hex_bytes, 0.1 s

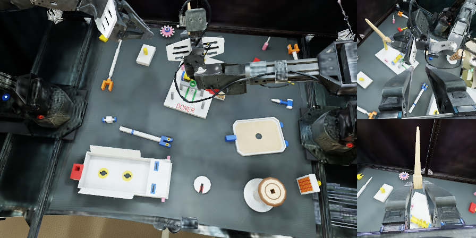R 41 570 505, -9 34 94, 99 -7 12, 15. L -66 438 389, 79 60 13, 36 -28 -89, 20. Camera 802, 1 93 38, 100 -1 0

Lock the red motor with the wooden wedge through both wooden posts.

83879D76686288077BFFF800800800800800800B4A
